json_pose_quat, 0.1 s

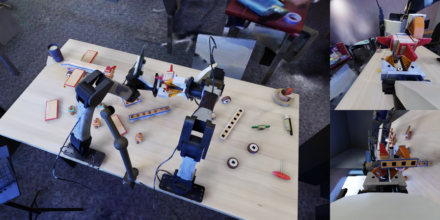R 335 -77 276, 10 97 -22, 20 -24 -95, 31. L 390 -93 207, 14 -99 10, -97 -15 -20, 31. Camera -246 -248 1037, 51 17 -85, 32 -95 0
{"right": {"position": [0.335, -0.077, 0.276], "rotation": [0.615, -0.780, -0.050, -0.103], "gripper": 0.031}, "left": {"position": [0.390, -0.093, 0.207], "rotation": [0.429, 0.460, -0.489, 0.605], "gripper": 0.031}}

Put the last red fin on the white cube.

{"right": {"position": [0.347, -0.078, 0.282], "rotation": [0.618, -0.768, -0.103, -0.131], "gripper": 0.000}, "left": {"position": [0.364, -0.102, 0.209], "rotation": [0.438, 0.416, -0.530, 0.595], "gripper": 0.000}}
